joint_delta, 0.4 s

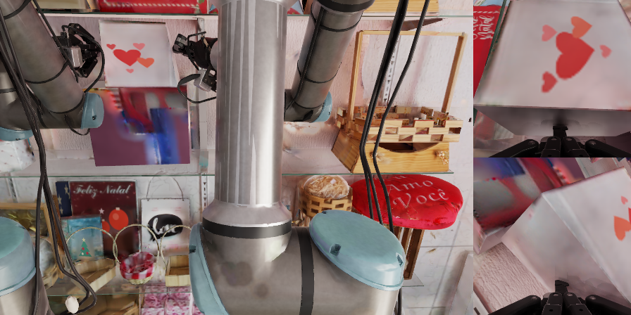R joints 86 -72 117 -228 -43 33, 608 52 352, 73 68 4, -60 61 52, 0. L joints 92 -77 124 -230 -120 -90, 589 244 352, 88 -48 3, 4 1 -100, 1. Camera -338 -59 421, 92 -5 -38, -5 -100 1

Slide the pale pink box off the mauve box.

R488460557481514501501 L494460553486504500499
